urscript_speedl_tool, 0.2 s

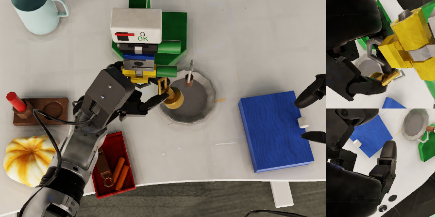R 217 592 201, -71 70 -6, -8 0 100, 38, tips 2 58 132, 0 107 127, -44 44 62. L 1 646 270, 93 36 1, 2 -4 -100, 14, tips 18 -72 127, 17 -89 131, -33 -36 59. Camera 777, 0 94 35, 100 0 0

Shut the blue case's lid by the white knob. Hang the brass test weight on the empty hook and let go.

speedl(in_tool([0.000, 0.000, 0.000, 0.00, 0.00, 0.00]), a=5) # right
rq_move(142) # right
set_thumb([0.000, 0.000, 0.000]) # right
set_index([0.000, 0.000, 0.000]) # right
set_middle([0.000, 0.000, 0.000]) # right
speedl(in_tool([-0.001, -0.001, -0.006, 0.03, 0.00, 0.01]), a=5) # left
rq_move(255) # left
set_thumb([0.000, 0.000, 0.000]) # left
set_index([0.000, 0.000, 0.000]) # left
set_middle([0.000, 0.000, 0.000]) # left
